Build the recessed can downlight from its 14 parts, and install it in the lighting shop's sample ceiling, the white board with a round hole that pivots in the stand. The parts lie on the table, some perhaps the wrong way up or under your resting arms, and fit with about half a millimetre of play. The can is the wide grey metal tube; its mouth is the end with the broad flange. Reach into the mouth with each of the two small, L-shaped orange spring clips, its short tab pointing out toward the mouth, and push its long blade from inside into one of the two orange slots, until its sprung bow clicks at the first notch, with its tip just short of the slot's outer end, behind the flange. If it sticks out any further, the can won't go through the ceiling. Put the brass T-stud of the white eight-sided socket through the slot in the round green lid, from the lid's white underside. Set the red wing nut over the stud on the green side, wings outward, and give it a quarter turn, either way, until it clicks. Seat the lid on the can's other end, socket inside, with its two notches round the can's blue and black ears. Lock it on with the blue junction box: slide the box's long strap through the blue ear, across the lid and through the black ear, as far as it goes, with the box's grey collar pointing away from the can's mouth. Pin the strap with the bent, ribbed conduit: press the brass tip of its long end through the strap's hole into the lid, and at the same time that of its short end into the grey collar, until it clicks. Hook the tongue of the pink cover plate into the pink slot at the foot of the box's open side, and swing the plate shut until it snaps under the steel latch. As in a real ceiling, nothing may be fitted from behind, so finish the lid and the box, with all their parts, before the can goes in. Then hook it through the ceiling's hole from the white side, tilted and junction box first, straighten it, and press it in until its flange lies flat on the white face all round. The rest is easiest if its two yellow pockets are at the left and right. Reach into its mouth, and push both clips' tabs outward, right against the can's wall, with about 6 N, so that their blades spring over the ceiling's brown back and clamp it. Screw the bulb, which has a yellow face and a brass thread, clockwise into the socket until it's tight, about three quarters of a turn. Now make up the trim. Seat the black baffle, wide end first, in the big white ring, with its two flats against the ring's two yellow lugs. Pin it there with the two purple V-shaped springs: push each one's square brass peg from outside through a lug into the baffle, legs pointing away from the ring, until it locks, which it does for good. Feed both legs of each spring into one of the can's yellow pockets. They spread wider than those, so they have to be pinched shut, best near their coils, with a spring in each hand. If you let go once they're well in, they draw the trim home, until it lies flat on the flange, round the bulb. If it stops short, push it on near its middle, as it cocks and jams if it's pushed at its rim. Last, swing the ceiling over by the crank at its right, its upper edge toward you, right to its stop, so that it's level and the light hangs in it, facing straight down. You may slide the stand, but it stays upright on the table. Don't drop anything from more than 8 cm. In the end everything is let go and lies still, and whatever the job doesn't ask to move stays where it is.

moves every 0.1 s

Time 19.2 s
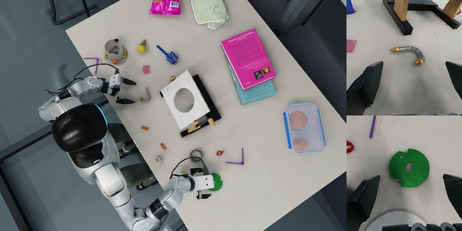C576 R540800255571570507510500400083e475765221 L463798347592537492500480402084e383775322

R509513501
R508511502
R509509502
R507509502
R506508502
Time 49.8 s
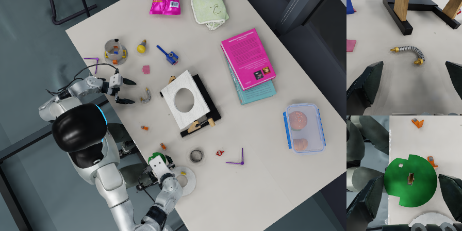C576 R486792276464569562586498551071e477741213 L463798347592537492500480402084e383775322

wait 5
R501502500
R500504500
R500505500
R499505500
R499504500
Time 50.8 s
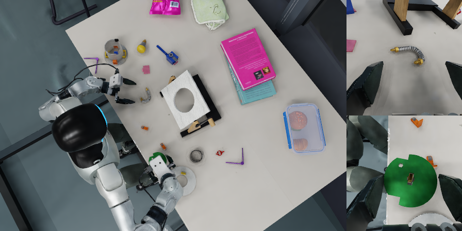C576 R487793276464569563585497552071e477742213 L463798347592537492500480402084e383775322

R499504499
R499504498
R499504498
R499504498
R499504498
R500504498
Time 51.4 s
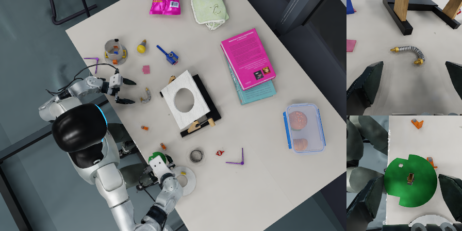C576 R486792277464568563585497552071e477743213 L463798347592537492500480402084e383775322

R500504498
R499503498
R499503498
R500503497
R500503497
R500503497
R500499497
R500495497
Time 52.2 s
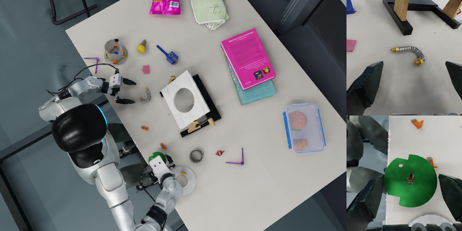C576 R487793276464569563585497552071e477742213 L463798347592537492500480402084e383775322

R500491498
R499487501
R499487504
R500491505
R506495495
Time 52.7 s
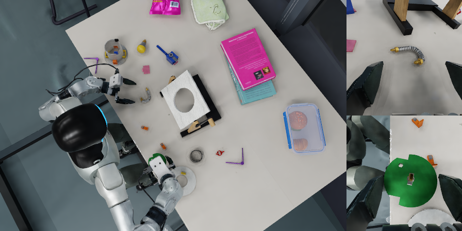C576 R487790275464570561586499551071e476739213 L463798347592537492500480402084e383775322

R511497484
R514497480
R514496483
R513496486
R508496492
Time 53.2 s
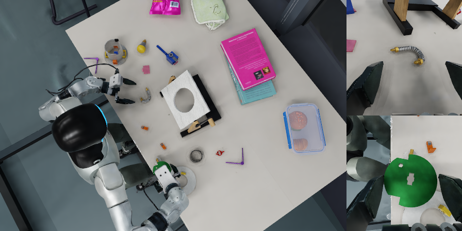C576 R491791267464570562586500551071e475740212 L463798347592537492500480402084e383775322

R506497494
R505497494
R506497494
R506496494
R506496495
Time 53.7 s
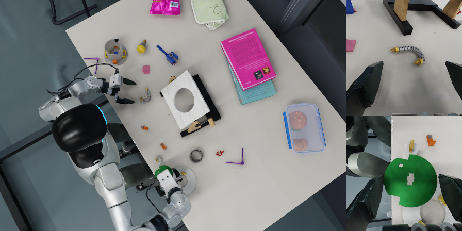C576 R493791263464570561586500551071e474741212 L463798347592537492500480402084e383775322

R506496495
R506496496
R504496499
R503496502
R501496503
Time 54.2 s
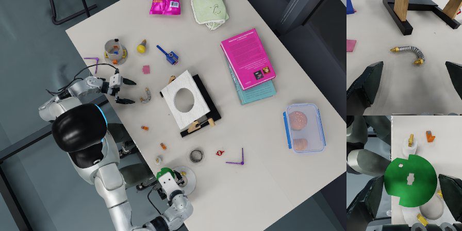C576 R495791261464570561586499551071e474741212 L463798347592537492500480402084e383775322

R501496503
R501497503
R501496503
R501497502
hold
hold
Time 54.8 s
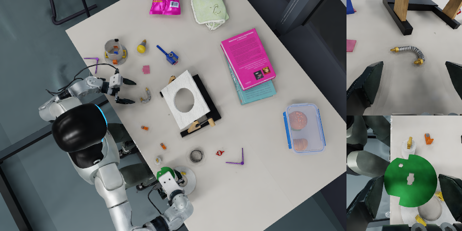C576 R495790262464569562586498551071e474741212 L463798347592537492500480402084e383775322

hold
hold
R494500510
R488501521499501500490
R484502527
R484503524499501500490
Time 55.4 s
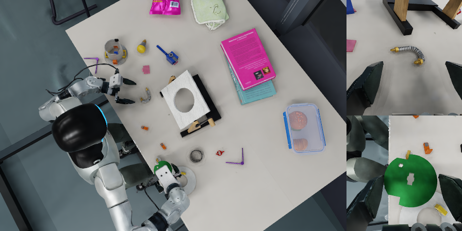C576 R492790268465569563586498550071e475740212 L463798347592537492500480402084e383775322

R487503518
R489502514
R491502512
R492503510
R493503508
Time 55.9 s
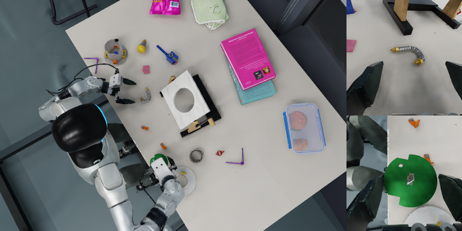C576 R488790274465569564587498550071e476740213 L463798347592537492500480402084e383775322

R493503507
R493503507
R495502505
R496504502
R498506500
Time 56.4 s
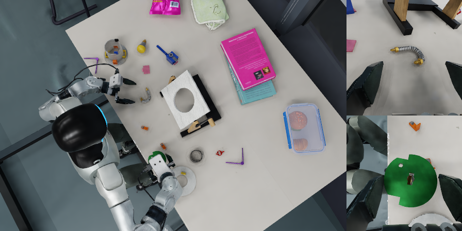C576 R486791277465569563587498550071e477740213 L463798347592537492500480402084e383775322

R499505500
R499504499
R499503499
R499502499
R499502500
R499502500
hold
